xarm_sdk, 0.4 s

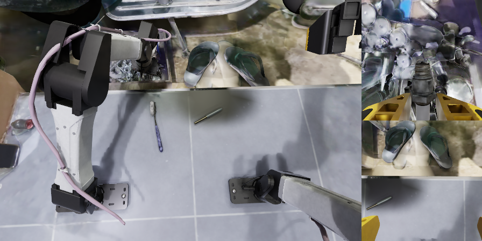R 270 -293 479, 48 0 -88, 2 -100 1, 94. L 494 124 78, 36 9 -93, -19 -97 -17, 22. Camera 55 5 719, 30 -3 -95, -4 -100 2
right.set_servo_cartesian([270.0, -293.3, 478.5, 179.6, -28.9, 1.2])
right.set_gripper_position(850)
left.set_servo_cartesian([494.0, 124.1, 77.7, -169.6, -19.3, -14.4])
left.set_gripper_position(201)

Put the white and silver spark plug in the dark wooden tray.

right.set_servo_cartesian([270.1, -293.3, 478.7, 179.6, -28.9, 1.2])
left.set_servo_cartesian([499.2, 127.1, 81.3, -169.1, -20.0, -13.7])
left.set_gripper_position(0)
